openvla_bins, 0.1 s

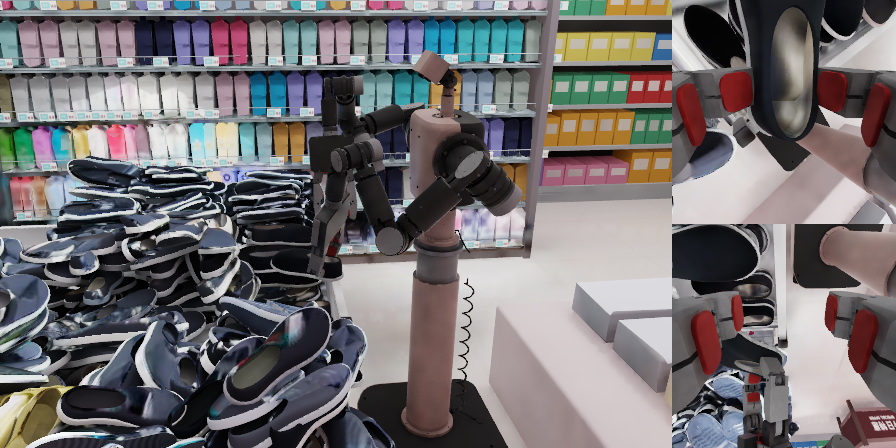R 0 -22 1920, 6 99 9, 100 -7 5, 92. L -35 125 1773, -11 68 72, 49 -60 64, 34. Camera 1015, 0 -94 -34

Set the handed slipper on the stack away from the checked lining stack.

128 128 128 128 128 128 222 130 128 130 127 135 132 5
